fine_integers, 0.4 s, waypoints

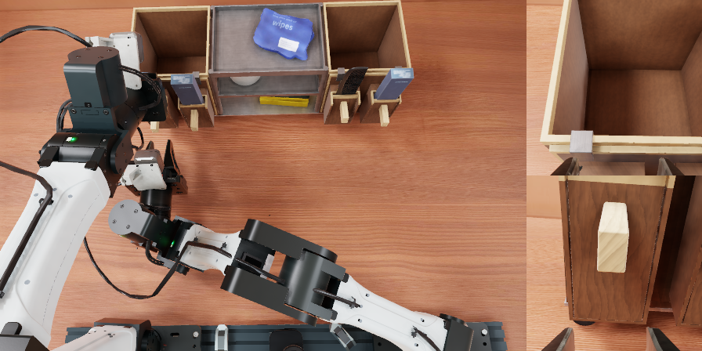R 362 235 81, 100 1 -7, 1 -100 5, 33. L 425 230 216, 80 -1 -60, 0 -100 2, 34. Camera 65 27 783, 32 1 -95, -1 -100 -2
36156,23462,8066,22767,698,21197,3321,42489,23021,21613,27932,154,13969,3378

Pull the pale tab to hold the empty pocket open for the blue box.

33383,20407,11681,22699,-83,21671,3386,42652,22914,19535,27986,151,13744,0
